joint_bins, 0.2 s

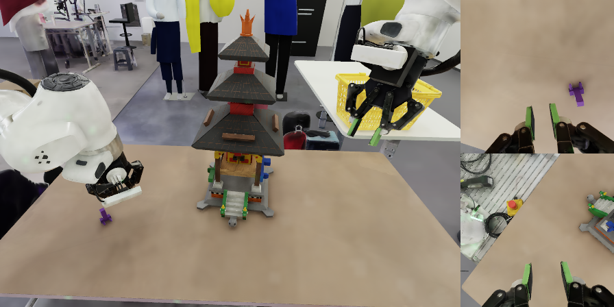R joints 40 -27 -23 -122 11 90 -110, 353 -248 315, -25 28 -93, 75 66 0, 42. L joints -41 -33 26 -161 31 141 103, 382 301 97, 23 1 -97, -60 79 -13, 26. Camera -101 18 577, 82 1 -57, 3 -100 2

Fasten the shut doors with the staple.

128 128 128 128 128 128 128 121 125 130 145 135 112 114 146 76
